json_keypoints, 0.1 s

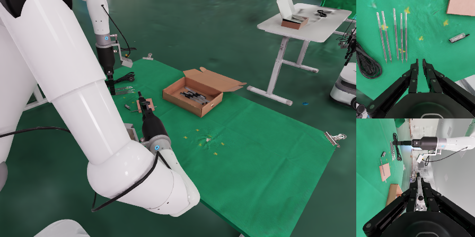R 298 -54 173, 48 88 0, 1 0 100, 8. L 366 261 42, -3 0 -100, -49 -87 1, 11. Camera -136 -627 663, 58 52 -63, 67 -74 0
{"right": {"points": [239.8, -159.5, 173.2, 297.5, -54.3, 158.6, 297.6, -54.3, 186.7]}, "left": {"points": [369.4, 261.2, 161.8, 358.5, 247.8, 42.0, 373.5, 274.8, 41.6]}}

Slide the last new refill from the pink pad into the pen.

{"right": {"points": [239.9, -159.4, 173.0, 297.5, -54.2, 162.5, 297.6, -54.1, 182.5]}, "left": {"points": [374.4, 200.1, 163.8, 361.0, 183.4, 44.3, 379.4, 215.7, 43.5]}}
